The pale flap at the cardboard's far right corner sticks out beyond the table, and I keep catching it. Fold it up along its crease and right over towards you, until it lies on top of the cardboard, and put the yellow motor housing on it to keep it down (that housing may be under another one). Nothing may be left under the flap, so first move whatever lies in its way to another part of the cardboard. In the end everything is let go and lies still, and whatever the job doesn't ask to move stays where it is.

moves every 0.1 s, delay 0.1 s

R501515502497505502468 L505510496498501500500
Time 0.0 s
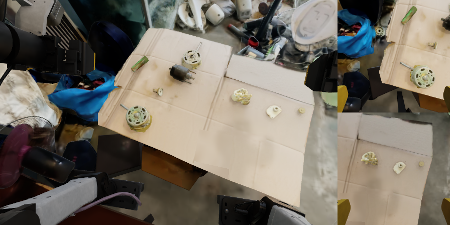C568 R576576296507588548599500486094 L439576314506588546599499489094

R503530505494510504468 L509519491497501501500
R504541507491515505484 L513526487496502501500
R505544507491518506500 L514524486497501501500
R503537506492516505500 L510518488
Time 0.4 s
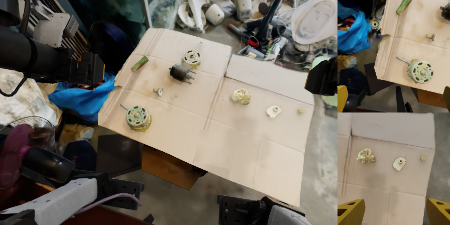C568 R577585297507591541597502477062 L443584312508591540599498485094

R504536506493516505500 L510521488498500502500
R503537508493517505500 L512525487497500502500
R503535506493515504500 L511523488497500502500
R502538506492516505500 L511524488497499502500
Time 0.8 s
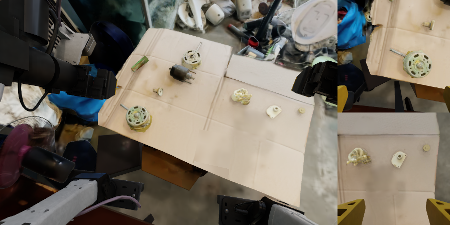C568 R578598300508595531592505462062 L447592307508593535598498482094

R503539507492517504500 L511525488498499502500
R502535506493515504500 L510523488498499502500
R502537505492516504500 L510524487498499502500
R503538507492517504500 L511526487498499502500
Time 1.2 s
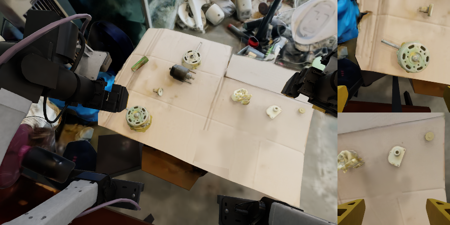C568 R579610302506597521585506448062 L452602303508595529598498480094

R503535507493515504500 L510523488498499501500
R503537508492515504500 L510524489497498501500
R504534510492515504500 L511523490498498501500
R505533510493515504500 L510523489498499502500
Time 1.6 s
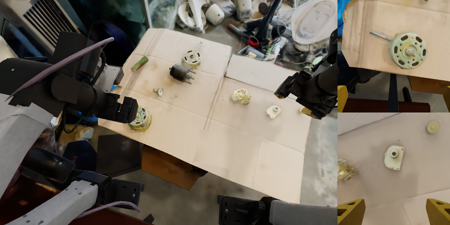C568 R580621305504599512577505436062 L456611299507597524597498478094

R504521508496511502500 L505514493
R504513510498510501500 L504511495500498501500
R505510511499509501500 L504510496
R506511514499508501500 L505511495500499501500
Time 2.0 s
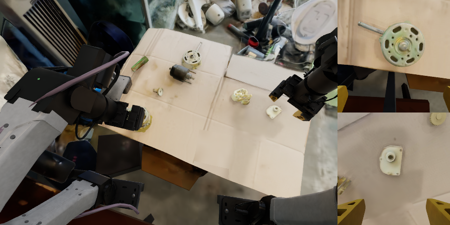C568 R581630306501600503570502428062 L459617296506598520597498477094

R506508515500507500500 L504509496
R505504515501506500500 L503507498
R505503514502506500500 L502507498501498501500
R505503514502505500500 L502506498
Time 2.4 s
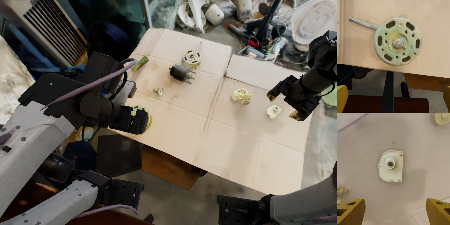C568 R581634308499600499565499424062 L461620294506598518597498477094

R505503513501505500500 L502506498501499501500
R505504513501505500500 L502506498
R505502512502504500500 L501505499
R504499510502503500500 L500502500
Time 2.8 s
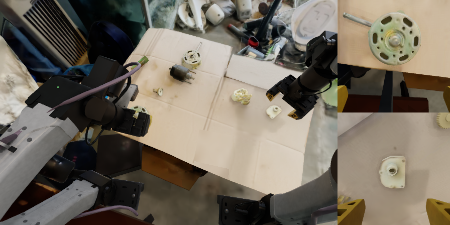C568 R582637309499600497563498422062 L462622293506598517597498476094

R504497510503503500500
R504496509503502500500
R504497508503502500500
R503497508503502500500
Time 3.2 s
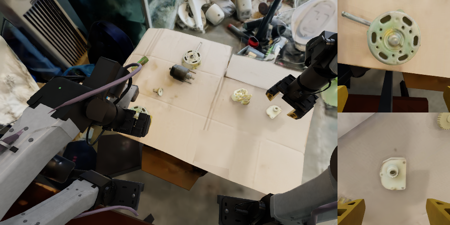C568 R582637310499600497562498422062 L462622293506598517597499477094

R503497508503502500500
R503497508503502500500
R503497508503502500500
R503497508503502500500
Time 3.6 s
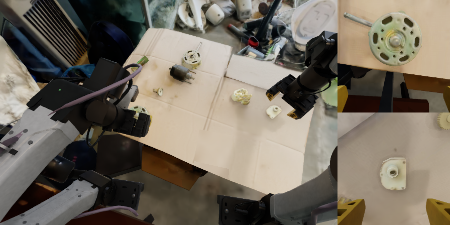C568 R582637310499600497562498421062 L462622293505598519597500477094

R503497507
R503498504
R502500502
hold
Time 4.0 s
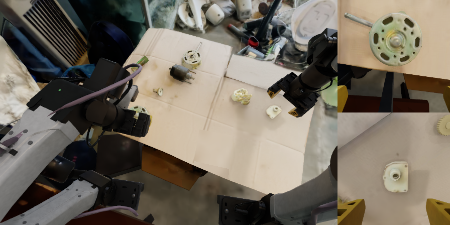C568 R583636312499600499561500420062 L461622293505598519597500478094

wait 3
R499505500 L500515501
R499510500 L500530501
R499514498 L497541499
R497518493497500501500 L495543499497500501500
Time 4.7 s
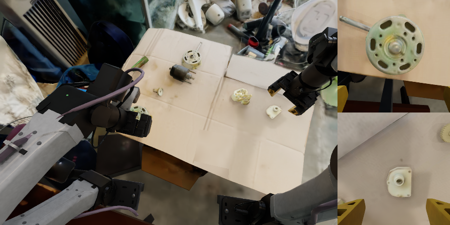C568 R584636314500600502561502420062 L462628294506597522597499477094

R496518489496500501500 L494534499496500501500
R495520488495500502500 L497524507495500501500
R495520488496500501500 L501514517497501501500
R495518489496499501500 L502509516
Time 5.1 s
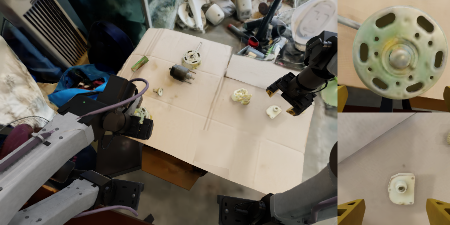C568 R584640315500600503560502420062 L461639296505598520598500478094

R495517487496499502500 L503502517
R495516489496499501500 L504497521
R495516488496499501500 L506495524
R495515488495499502500 L505495522
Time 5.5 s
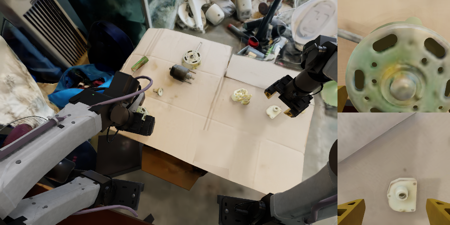C568 R584643314500600503560502420062 L462641300503598518597501478094

R496513488496499501500 L504495519
R496514489496499501500 L504495514
R495515489496499501500 L504495511
R495516488496499501500 L504495509
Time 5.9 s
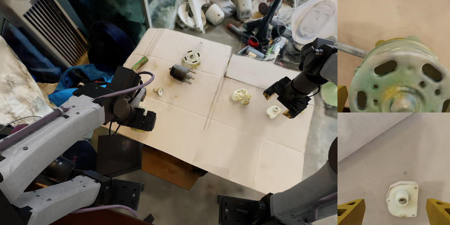C568 R584645314500600503560502420062 L463641302503598518597501477094

R495517488496499501500 L505495509
R495513488496499501500 L504495508
R495510488496499501500 L504495509
R495508488496499501500 L504496509
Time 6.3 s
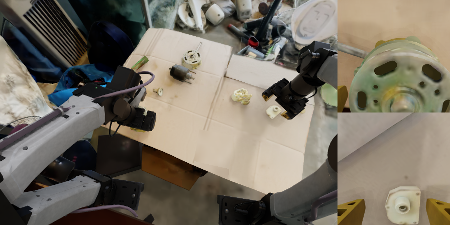C568 R584647314500600503560502420062 L463641302503598518597501477094

R496508488496499501500 L504496509
R495508489496499501500 L503495509
R496508489496499501500 L503495508
R496508489496499501500 L503495508
R495508489496499501500 L504495508
R496507489496499501500 L504495508
R496507489496499501500 L503495508
R496507489496499501500 L503495508
R496507489496499501500 L503495508
R495507489496499501500 L503495508
R496507490497499501500 L503495508
R497504493 L503497506
R498503495 L502499503
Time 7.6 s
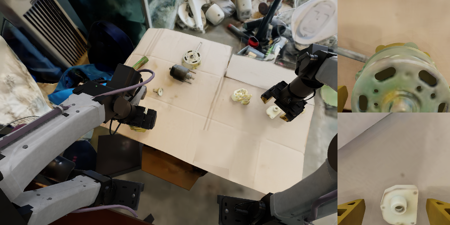C568 R583649312500600500560501420062 L463640304504598519597501477094

R498502496
R498502496
R498502496
R498502497
R498502497
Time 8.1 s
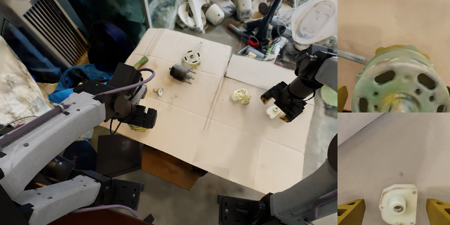C568 R583649312499600500560501420062 L463640304504598519597501477094

R498501497
R498501497
R499501497
R499501497
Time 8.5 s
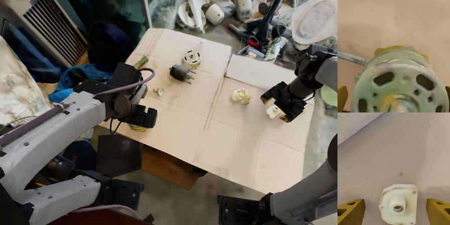C568 R583649312499600500560501420062 L464640304505598519597500477094

R499501497
R498503497499499500491 L501500499500500500491
R498504497499500500491 L501500498500500500491
R499504497499500500482 L501500498500500500482
R499503498499500500482 L501500498500500500482
R499502498499499500482 L500500498500499501482
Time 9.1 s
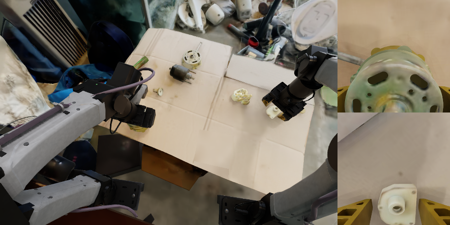C568 R583649312499600500560500420043 L464640304506598518597499477079

R499502498499499500482 L499500498500499501482
R499502499499499500482 L499485499500499501491
R499502499499500500491 L499470499500499501491
R499502499500500500491 L501469501502500500491
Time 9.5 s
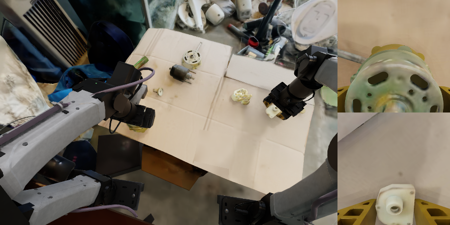C568 R583649312499600500560500420036 L464639303505599516597499477079

R498492497500499500491 L510462503505503499490
R497481496 L517456499504506499490
R494477490500498500490 L531465498504512499490
R491473487502496499490 L540477498505516499490
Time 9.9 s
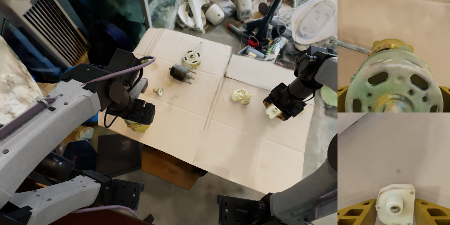C568 R582649310498600497560499420036 L467628303505599515596499473079

R492473491504495498490 L534490494503515500490
R488477482503493499490 L533497492500515501490
R484483475502491499490 L536500492500516501490
R483486475502490499490 L535499492500516501490
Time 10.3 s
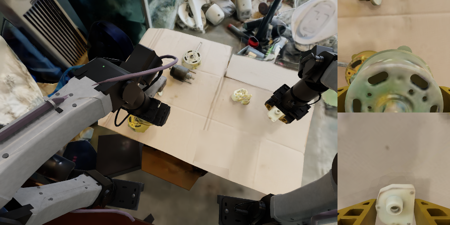C568 R580644304499600498562499422036 L481624302510598516589499454079

R481487475502489499490 L536499492501517501490
R479489472502488499490 L539499494501518500490
R481491475502489499490 L534499495501516500490
R481494474503488499490 L528512496501513499490
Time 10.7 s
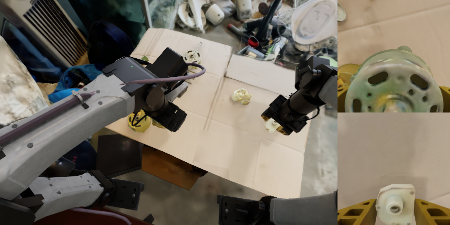C568 R575642295498600497567499426036 L491625300511598514581499441079

R479497472503487499490 L524524496502510499490
R480501474503487499490 L515535494501507500490
R485503482503489499490 L502542489498505503490
R489504487503491499490 L494540488497502504490
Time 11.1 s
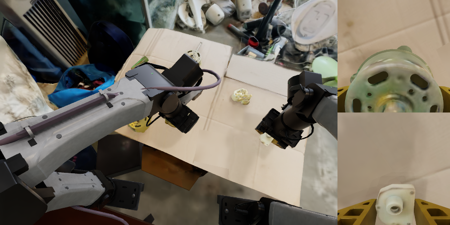C568 R569644285499600497575499433036 L500632301516597516574499433079

R492502492502493499490 L495527490497502503490
R494502497503494499490 L496522491498502503490
R496503501503495499490 L497521492
R496504499503496499490 L496522491498501502490
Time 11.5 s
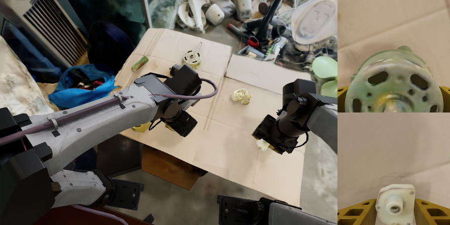C568 R568646282499600497576499436036 L500638301515598516574499433079

R496504499502496499490 L495521490498501503490
R496503499502496499490 L496518490498501502490
R496502500502497499490 L496517491
R496503499502497500490 L496516491498501502490
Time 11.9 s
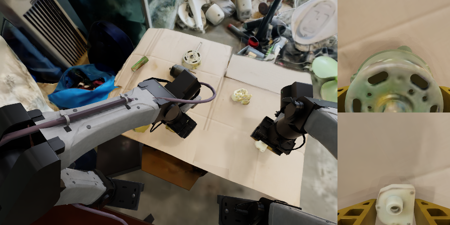C568 R567648282499600498577499436036 L499643301515598516574499433079

R497503499501497500490 L496517490498501502490
R497503499501497500490 L496515490498501502490
R497502500501497500490 L496512490498501502490
R497501499501497500490 L496510491498501502490
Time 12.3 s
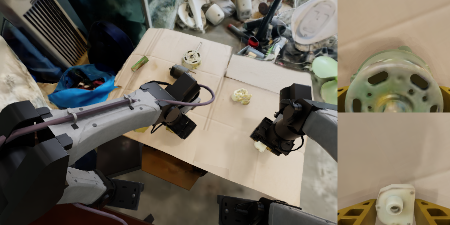C568 R567649282499600499577500436036 L499645301515598515574499433079

R497500500501497500490 L497508491
R497500500501497500490 L496508491
R497500500501497500490 L496508491
R497500500501497500490 L496508491
R497500500501497500490 L496508491
R497500500501497500490 L496508491
R497500499 L496508491
R497500499 L498506492
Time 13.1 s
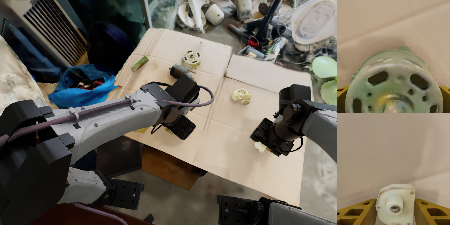C568 R567649282499600499577500437036 L498647300514598514574500432079

R497499500 L500502495
R497499499 L500501498
R497499500
R497500500
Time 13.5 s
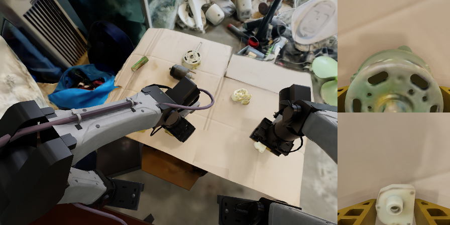C568 R567649282499600499578500437036 L499647299513598514573500432079

R497497500500499500524 L500498499500500500517
R497494500500499500524 L500496499500500500517
R498494500500499500515 L500496499500500500511
R499495500 L500496499
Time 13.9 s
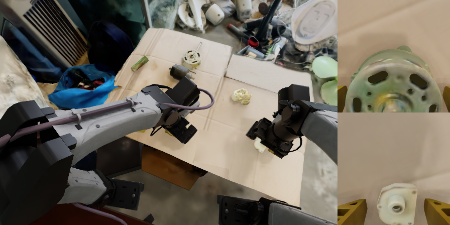C568 R567649282500600499578500438058 L499647299513598514573500432094

R499484501 L500481499
R499472501 L500466499
R504460508503499500500 L505444504
R510453520507499499500 L511426510505500495500
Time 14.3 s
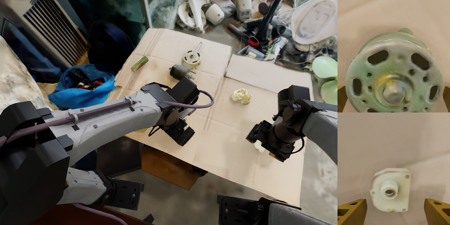C568 R566645279498600494579498438058 L496642296508599509573500432094

R517455524507497498500 L525431516507504492500
R523460524507496498500 L537444520507508490500
R528471525506496498500 L543466520506512491500
R530483524504494498500 L543485518504514494500
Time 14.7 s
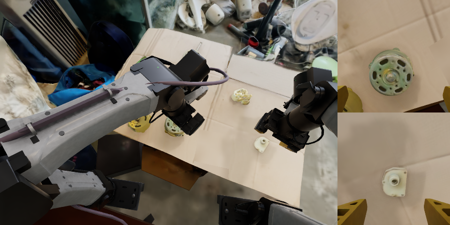C568 R571633286500600501581501441058 L506623303518597515569499428094

R530492522502493499500 L541496515502515495500
R531494521502493498500 L543496517503515494500
R532493522503493498500 L545492519504515492500
R533492524504493498500 L546492519505515492500
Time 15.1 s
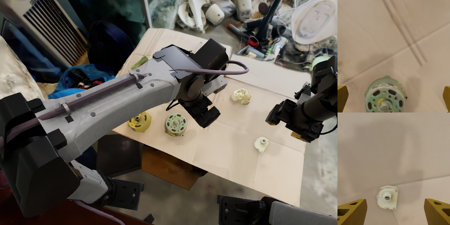C568 R579633291500600501584500446058 L518624308524596514559497419094

R534493525504493498500 L546493518504515493500
R533493525504493498500 L546493517504516493500
R533494525504493498500 L546493518504516493500
R533495525504494498500 L545493518504516492500
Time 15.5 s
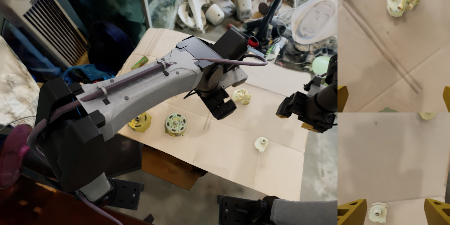C568 R587633296501600502587500451058 L530624313531594513548497412094

R533497525504494498500 L546494518504515492500
R531497524504494498500 L543494516504515492500
R524497518504495498500 L533495510503512494500
R521497516504496499500 L527497508503510495500
